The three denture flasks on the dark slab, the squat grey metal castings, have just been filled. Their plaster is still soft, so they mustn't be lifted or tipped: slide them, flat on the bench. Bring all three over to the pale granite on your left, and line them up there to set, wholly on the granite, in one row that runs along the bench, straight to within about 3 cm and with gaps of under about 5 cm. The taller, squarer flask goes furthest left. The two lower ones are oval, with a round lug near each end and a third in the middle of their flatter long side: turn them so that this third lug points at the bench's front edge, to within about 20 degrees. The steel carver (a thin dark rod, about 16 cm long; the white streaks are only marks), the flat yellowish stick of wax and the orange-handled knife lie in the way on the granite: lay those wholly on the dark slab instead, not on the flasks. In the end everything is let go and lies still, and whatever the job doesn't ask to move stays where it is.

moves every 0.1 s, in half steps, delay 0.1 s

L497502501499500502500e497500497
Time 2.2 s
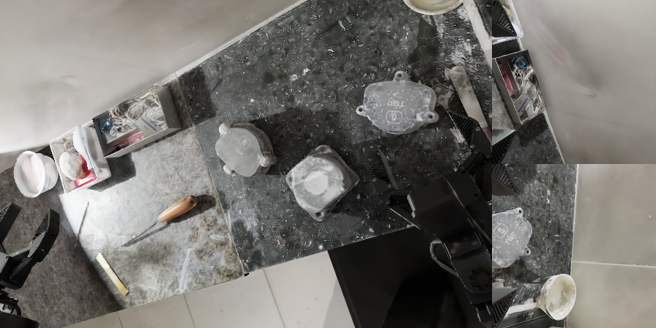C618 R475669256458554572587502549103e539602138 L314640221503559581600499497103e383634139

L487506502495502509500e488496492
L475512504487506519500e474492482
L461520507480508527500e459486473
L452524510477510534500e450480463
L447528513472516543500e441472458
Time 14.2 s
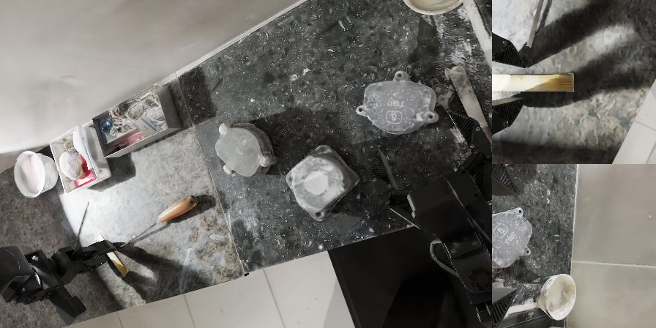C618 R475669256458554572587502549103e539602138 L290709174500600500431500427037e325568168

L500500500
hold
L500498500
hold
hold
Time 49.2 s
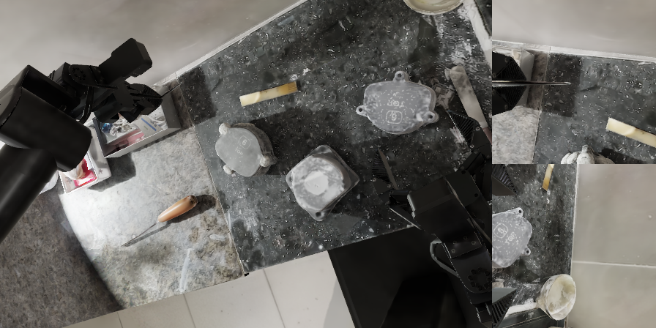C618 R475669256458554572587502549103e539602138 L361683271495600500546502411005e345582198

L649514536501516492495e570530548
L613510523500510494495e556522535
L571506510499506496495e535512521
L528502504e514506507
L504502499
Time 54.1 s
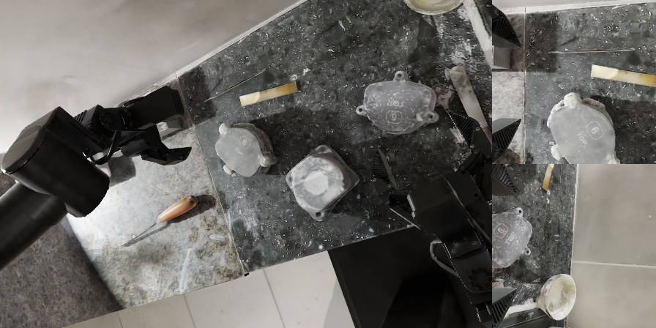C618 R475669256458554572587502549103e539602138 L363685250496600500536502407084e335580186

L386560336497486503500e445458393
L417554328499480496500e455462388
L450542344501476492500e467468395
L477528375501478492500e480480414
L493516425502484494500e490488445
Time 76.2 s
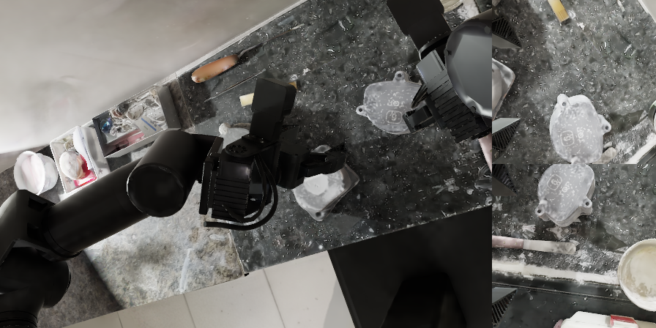C618 R494676264500600500588500547103e545544251 L441686247514597518592494460084e360598202

L517520476500532513500e533502520
L509512486499522508500e524500515
L505506491499514504500e514500509
Le507500505
hold
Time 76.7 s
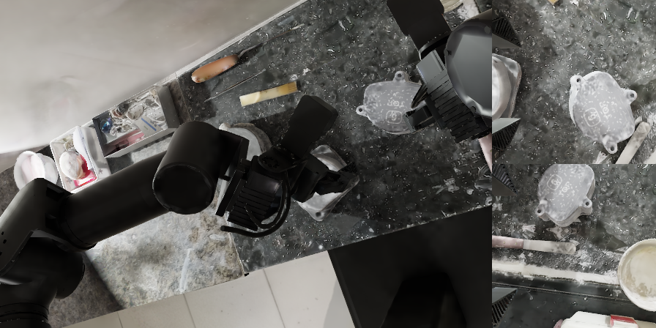C618 R494676264500600500588500547103e545544251 L443689243511598515583500444084e365599206

hold
hold
hold
L502504501500500500485
L503508499500500500485
L501510496500500500489
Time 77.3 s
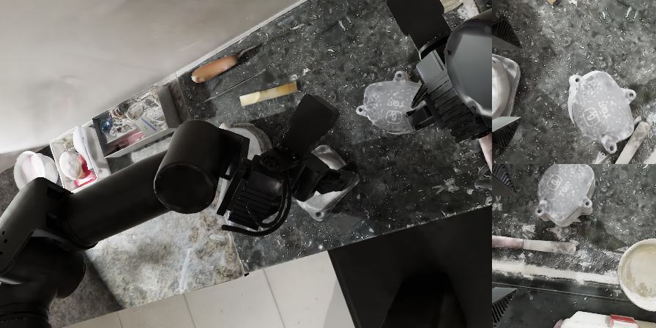C618 R494676264500600500588500547103e545544251 L443689243511598516583500444073e366599206

L502512494
L501512496
L501512496
L502512494
L502512494
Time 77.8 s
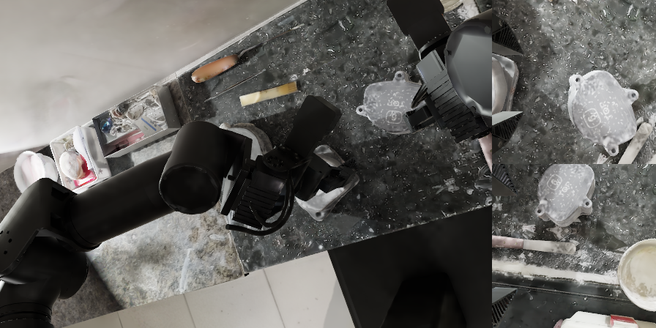C618 R494676264500600500588500547103e545544251 L443692243511598516583500444070e366600206

L502512494
L501512496
L502510494
L501506496
L501504496
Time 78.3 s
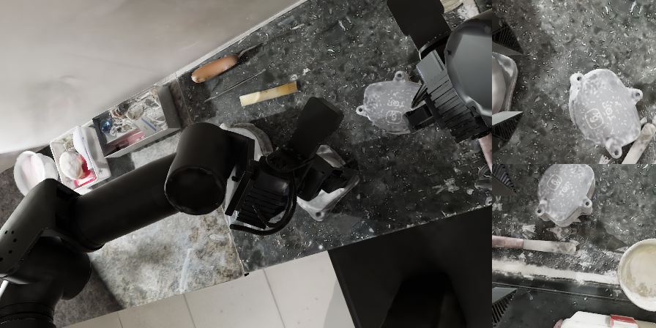C618 R494676264500600500588500547103e545544251 L443694243511598516583500444070e367601206

L501502498
L501502496
L501502496
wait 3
L501508496
L504516495
L500518489
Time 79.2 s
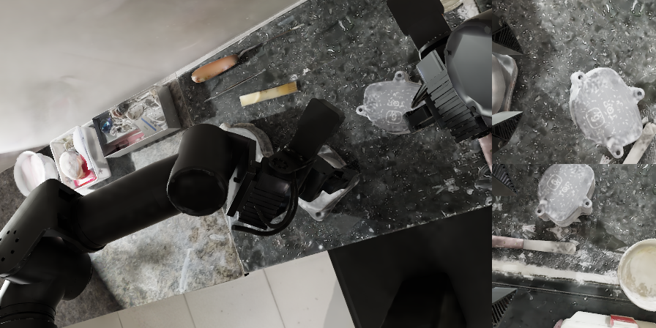C618 R494676264500600500588500547103e545544251 L444695242511598516583500444070e367601205

L494512487
L489506483
L487502483
L484502479500504500500
L483502477499510502500
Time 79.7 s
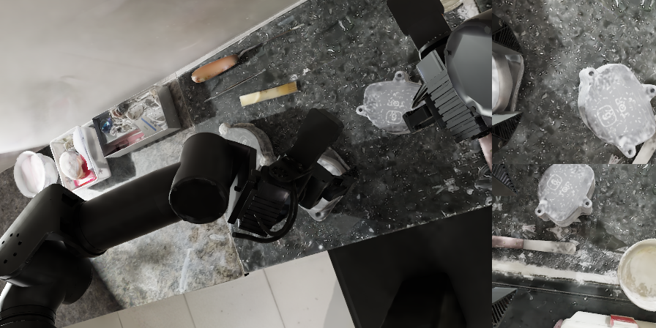C618 R494676264500600500588500547103e545544251 L442697239511598516582500443070e365602203

L484502479499510502500
L483502481499510502500
L478502477499510502500
L478502473499512502500
L482502479499510502500
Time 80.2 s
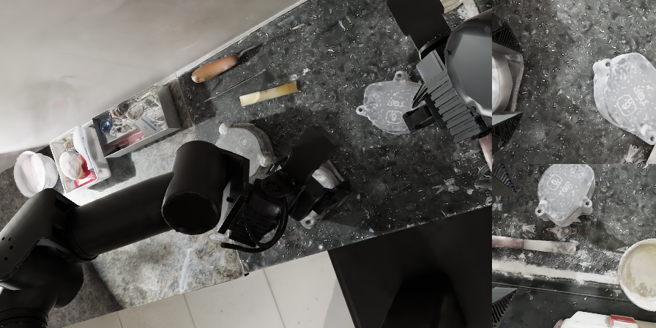C618 R494676264500600500588500547103e545544251 L439697234512598515577500436070e362601202

L481500481499510502500
L478500477499512502500
L475502474497512501500
L475502474497512501500
L478502479499510502500
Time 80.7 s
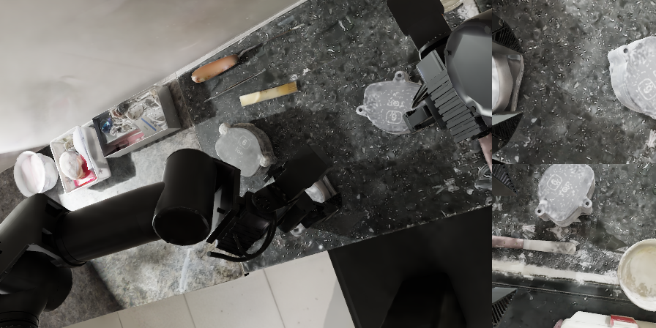C618 R494676264500600500588500547103e545544251 L436697228513598512570499429070e358600200

L478500479499512504500
L476500479499514504500
L474502478499514504500e484496490
L474502478499514504500
L476500479497514501500
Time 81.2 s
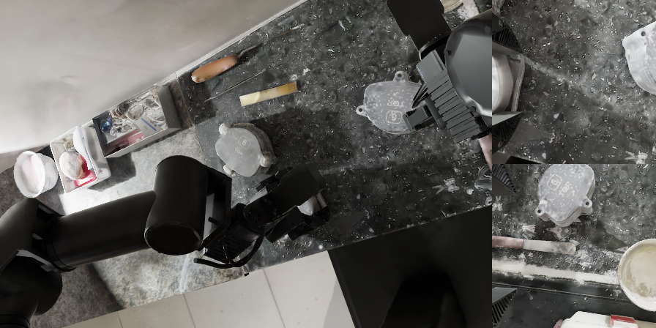C618 R494676264500600500588500547103e545544251 L431697223513599510561500421070e355598199

L474500478497514503500
L469500480498512506500
L471500481498512506500
L471500481498514506500
L471500481498514506500
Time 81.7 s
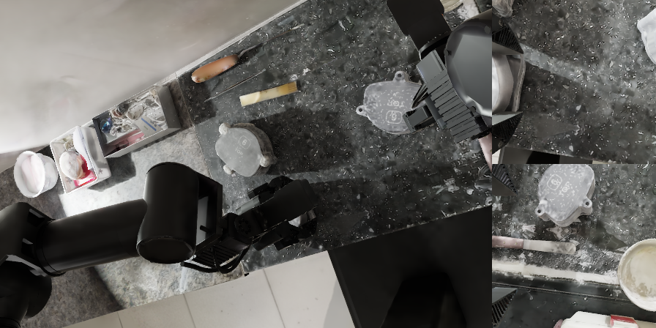C618 R494676264500600500588500547103e545544251 L426697217511599507551500414070e352596198

L470500483498512506500
L469500485498510506500
L467500486498510506500
L467500486497512508500
L467500486497510508500
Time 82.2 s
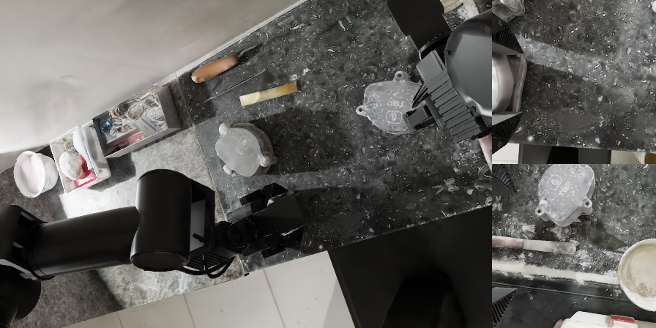C618 R494676264500600500588500547103e545544251 L419697212507600503541500409070e349593198

L469500487498510506500
L469500487499510504500
L467500486498508506500
L465500485498508506500
L466500488498508506500
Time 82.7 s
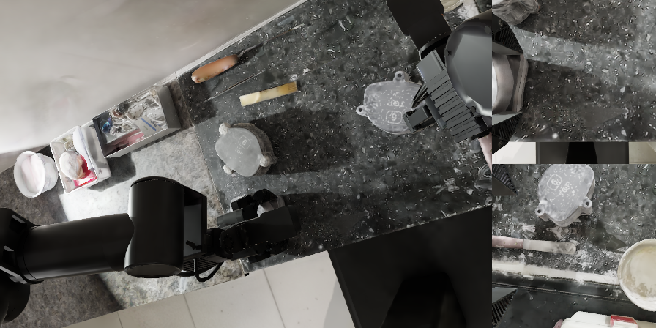C618 R494676264500600500588500547103e545544251 L413697209504600501534500406070e347590198

L464500487499506504500
L466500488499506504500e484474497
L464498487499506504500e484472497
L464498489501508503500
L465498492501506503500
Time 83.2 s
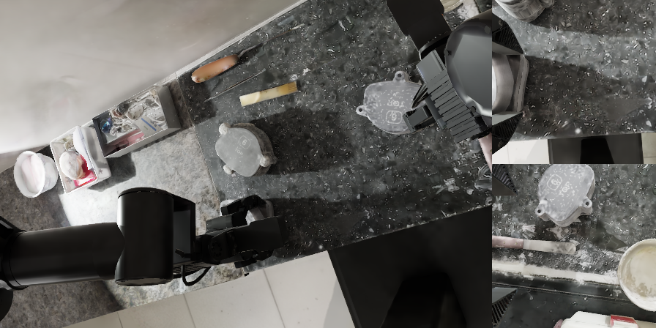C618 R494676264500600500588500547103e545544251 L406697206502600500527500404070e344585196

L465498490499506502500
L465500490
L463500491501504503500
L463500491499506504500
L465498490
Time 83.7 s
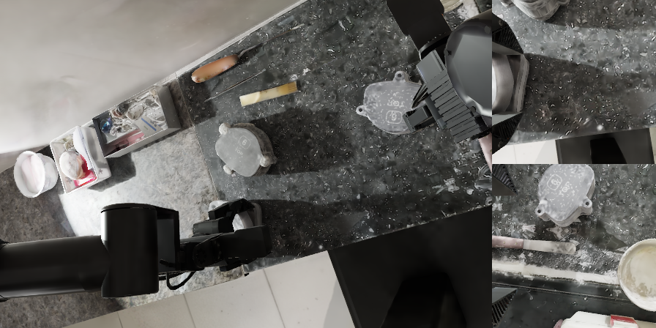C618 R494676264500600500588500547103e545544251 L398697203502600500521500402070e339581193

L467498492501504503500
L465498492
L465500492499504502500
L465500492
L464498494499502502500
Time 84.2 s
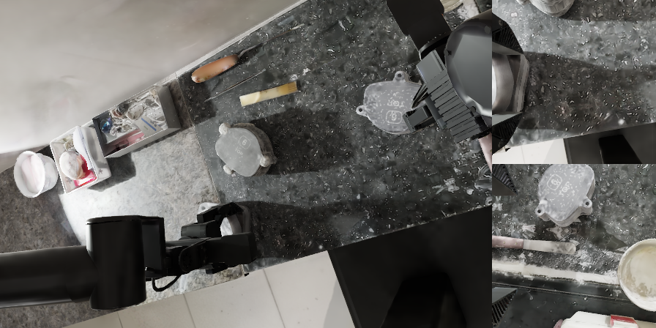C618 R494676264500600500588500547103e545544251 L392697201501600500517500402070e336576189

L462498493499502502500
L463498495501504503500
L463498495
L464498494500502500500
L464500494
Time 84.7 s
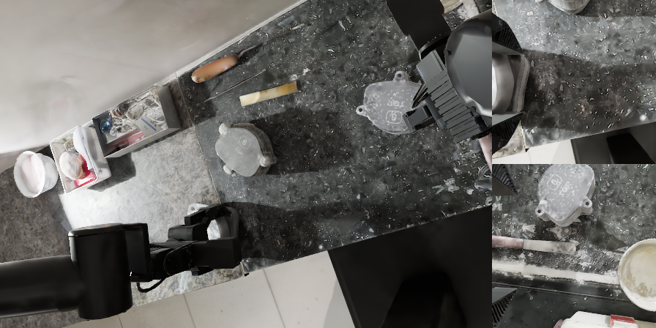C618 R494676264500600500588500547103e545544251 L385697200502600500514500401070e332572186

L460500494499502502500
L462500495
L461498497
L463498497501500504500
L463498497
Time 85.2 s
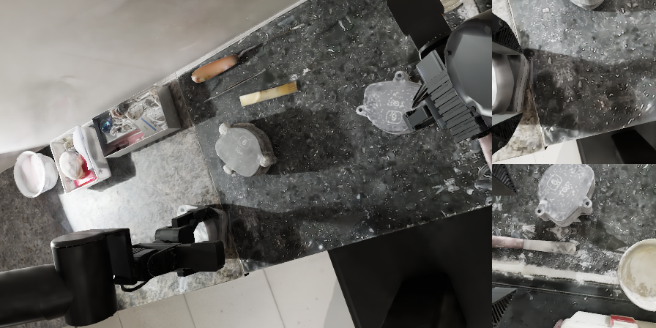C618 R494676264500600500588500547103e545544251 L378697198502600500512499401070e329567181

L465500498501502503500
L463500497
L460500499
L460498499499500502500
L462498499
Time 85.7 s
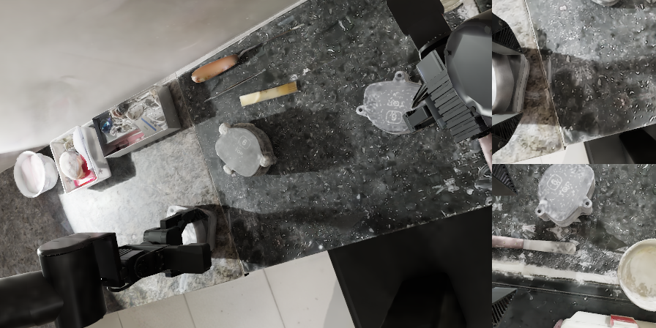C618 R494676264500600500588500547103e545544251 L370697196501600500509499400070e327563177

L460498500
L460500500501500503500
L461500501e496480492
L462500499501500503500e498482493
L461498501
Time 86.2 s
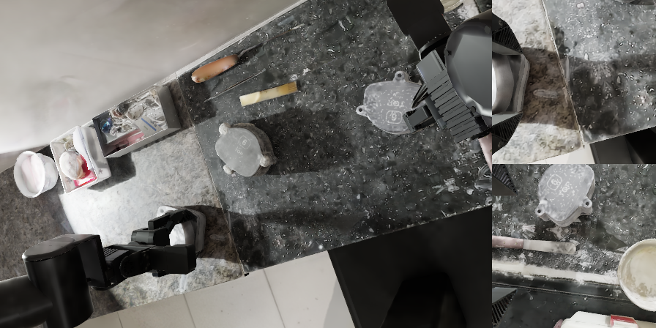C618 R494676264500600500588500547103e545544251 L364697196501600500509499400070e326559174

L460498500
L460498500501500503500
L460500500
L461500501
L461498501501500503500
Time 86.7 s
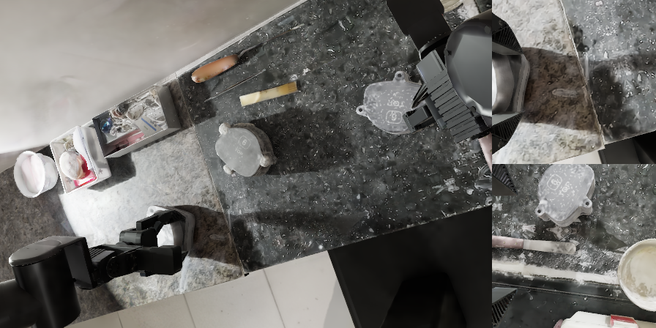C618 R494676264500600500588500547103e545544251 L355697195501600500507500400070e325556171

L461498501
L461498501
L461500501
L461500501499500502500
L461500501
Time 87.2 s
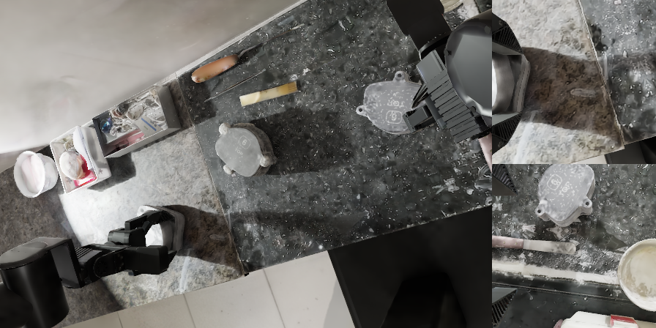C618 R494676264500600500588500547103e545544251 L348697194501600500506499400070e325554168

L459498502
L460498500
L461500501
L461500501501500503500e500492500
L461498501e502490501
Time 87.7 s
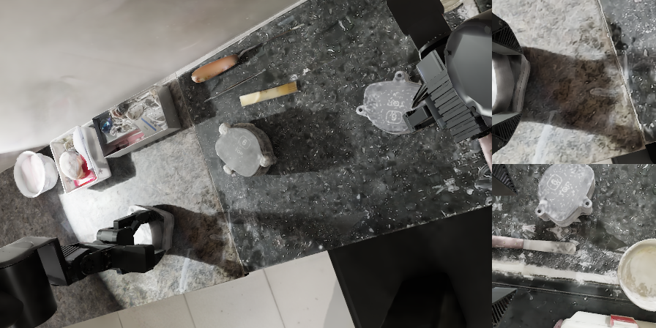C618 R494676264500600500588500547103e545544251 L341697194501600500506499400070e324552166

L460498500
L461498501
L461498501
L461500501
L460500500
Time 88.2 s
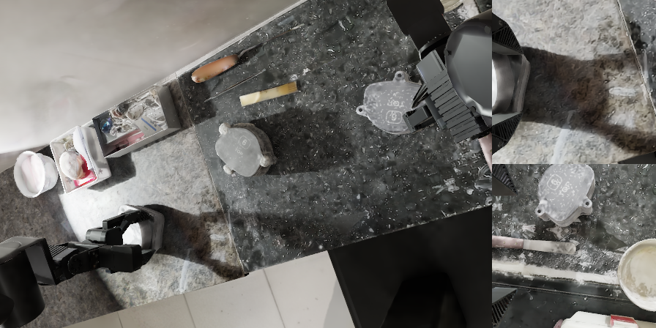C618 R494676264500600500588500547103e545544251 L334697193501600500505500400070e324551165

L462500499501500504500
L462498499
L464498500
L461500501
L461500501
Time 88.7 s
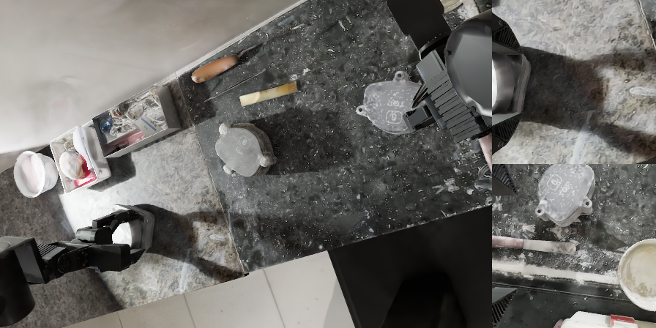C618 R494676264500600500588500547103e545544251 L326697193500600500505500400070e324551164

L462500499
L463500497
L461500497
L461500497e501500504
L463500495e502500507
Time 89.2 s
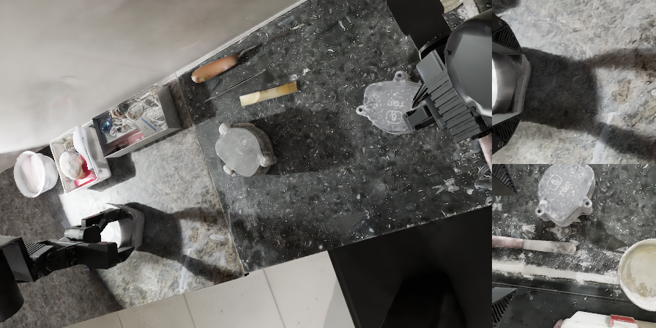C618 R494676264500600500588500547103e545544251 L318697193500600500505500400070e324552163

L463500495
L463500497
L463500497501500504500
L463502497
L465502496
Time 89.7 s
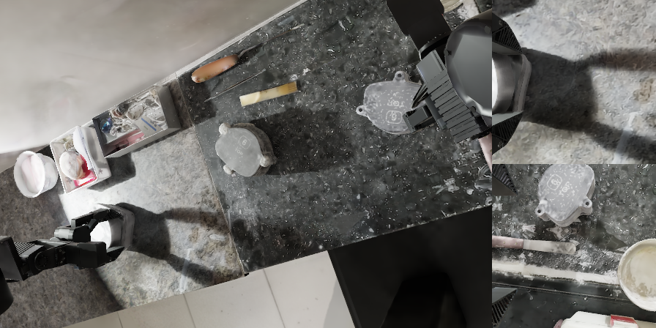C618 R494676264500600500588500547103e545544251 L310697192499600500505500400070e324552163

L463500497
L463500497499500504500
L465500498
L467500499501500504500
L465500498
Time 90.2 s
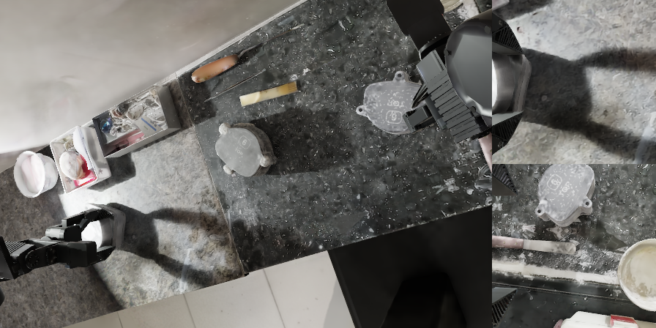C618 R494676264500600500588500547103e545544251 L303697191497600500504500400070e324554163

L465500498500500506500
L463500497499500508500
L465500498500500506500
L464500500500500506500
L470500500500500506500
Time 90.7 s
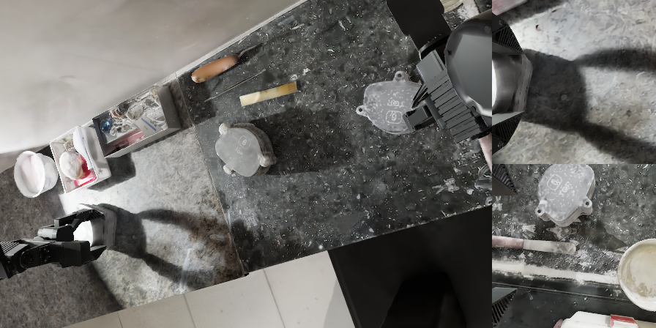C618 R494676264500600500588500547103e545544251 L296697191493600499504499400070e324555163

L470500500502500507500
L468500501501500509500
L462498499500500511500
L473498499500500506500
L475498499500500506500
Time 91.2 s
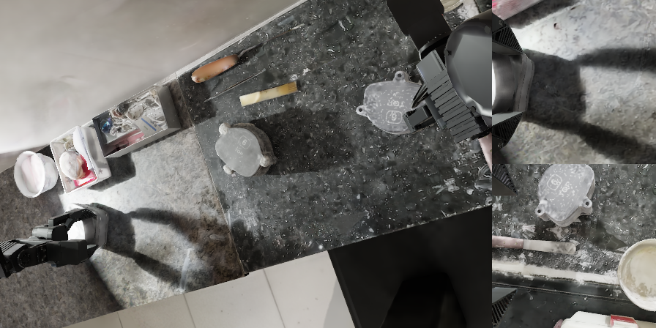C618 R494676264500600500588500547103e545544251 L289697190487599499504500400070e324556164

L468500499499500508500
L474500501500500506500
L489498502
L499498502
L512498502
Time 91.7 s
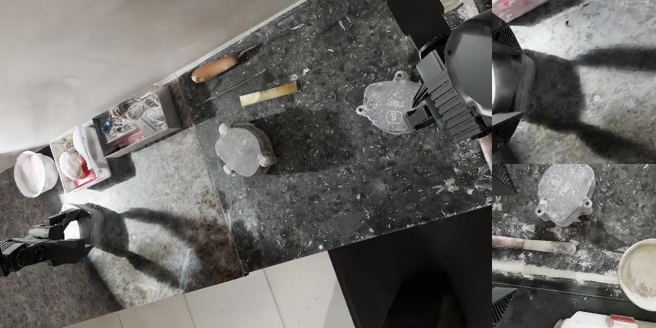C618 R494676264500600500588500547103e545544251 L285697190484599499504499400070e324557164

L522498504e503484510
L523488506e504476508
L517478506
L512452513
L510430519
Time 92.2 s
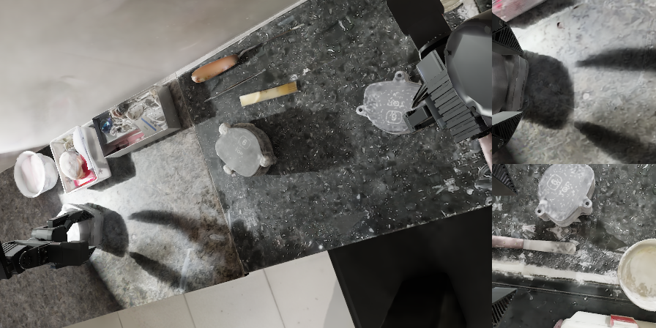C618 R494676264500600500588500547103e545544251 L291693189484599498504498400070e325550165

L515416546503500503514
L527414563503500503514
L521446548504500501511
L503480520e507482511
Le504496508
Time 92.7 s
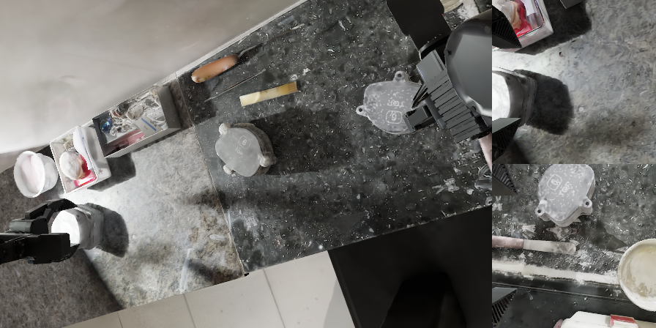C618 R494676264500600500588500547103e545544251 L294679198483599499505500400084e327539165

hold
hold
hold
L504500508e501500504
L513502528502504501500e503502514
L527504556501506503500e506504530
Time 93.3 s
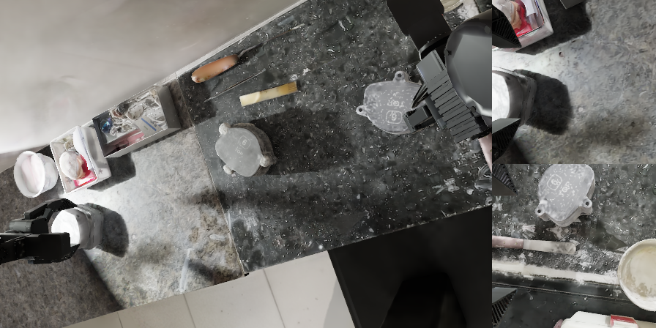C618 R494676264500600500588500547103e545544251 L295679199483598499504500400084e328539167

L550508581503508503500e511508546
L575514599504512501500e516514561
L604524607503514499500e521522571
L634532607501514496500e526530577
L666538600501516492500e531538579
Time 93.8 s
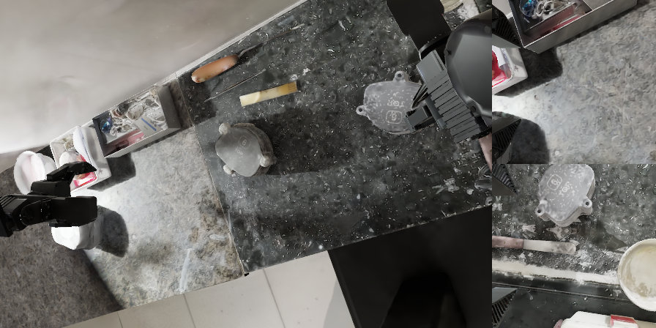C618 R494676264500600500588500547103e545544251 L311682222480598504497504400084e331542180

L692542586500516489500e537546581
L714542566497514486500e542552579
L729538542494514481500e544558573
L732530521495514479500e547560564
L726520502492512480500e546560555
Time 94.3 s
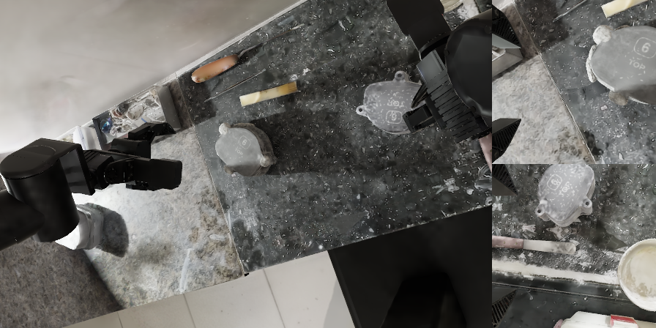C618 R494676264500600500588500547103e545544251 L361690241491599505486504401084e341553199

L713510487492512480500e547558547
L688502478492510480500e542552536
L652496472493506483500e535544527
L613492475494504487500e526532518
L569494484496504492500e517520510
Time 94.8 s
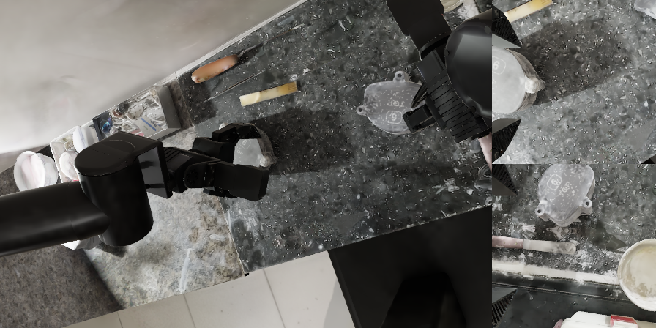C618 R494676264500600500588500547103e545544251 L408690237507600499479501402084e351565209

L530498494e507508505
L508500496
hold
hold
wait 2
L501504498500500500460
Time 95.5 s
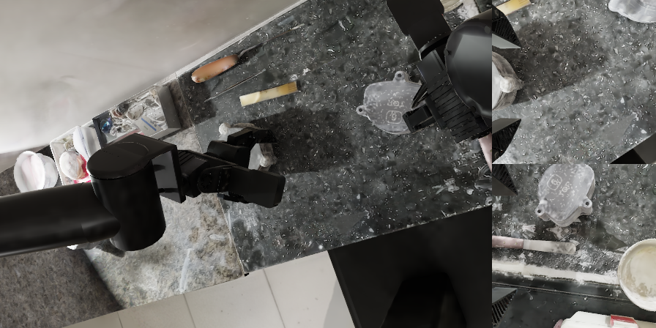C618 R494676264500600500588500547103e545544251 L412690236509600498478500402084e353568210

L501508498500500500460
L500510500500500500460
L499510502500500500475
L500510500500500500487
L500510500500500500494
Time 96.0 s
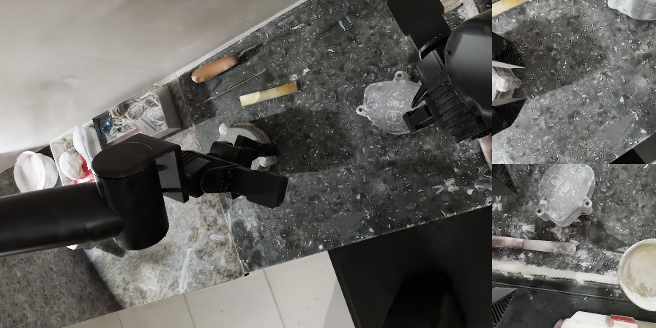C618 R494676264500600500588500547103e545544251 L413692236509600498478500402037e353569210

L500512500
L499512502
L500510500
L500510500
L500510500
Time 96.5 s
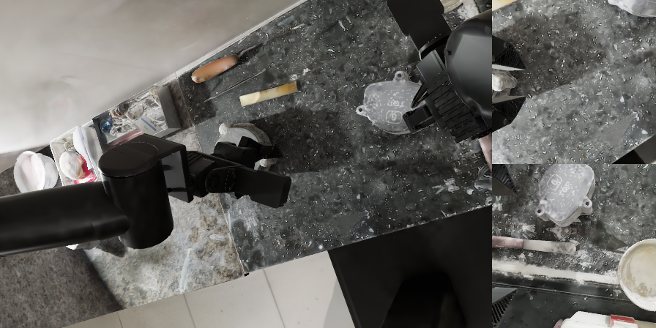C618 R494676264500600500588500547103e545544251 L413694235509600498478500402033e354571210

L497510501
L499508502e496512494
L497504501e494508494
hold
hold
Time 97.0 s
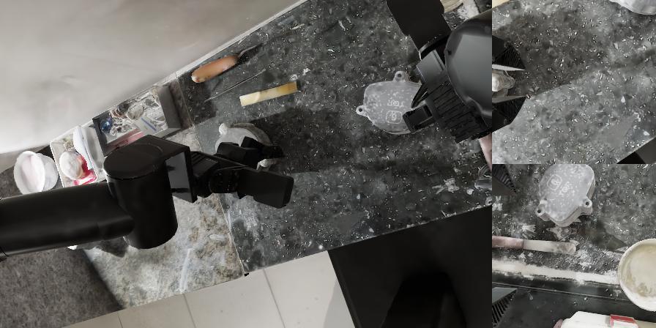C618 R494676264500600500588500547103e545544251 L413696235509600498478500402033e354573210

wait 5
L499512497500506500500
L496522494500512500500
L494520494500508500500
L497522497
L499528502
